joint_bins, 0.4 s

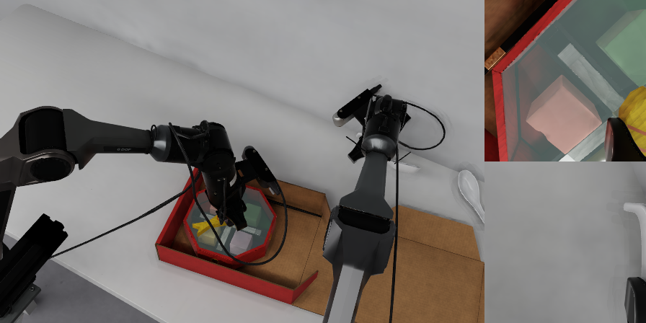R joints 9 149 -140 -3 61 -52, 600 -203 49, 42 4 -91, 81 -48 35, 10. L joints -46 118 -88 2 58 -11, 298 -10 63, 9 -7 -99, -60 -80 0, 24. Camera -201 -297 984, 54 28 -79, 46 -89 0

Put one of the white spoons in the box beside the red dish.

128 127 130 128 127 128 7 128 128 127 128 128 128 24
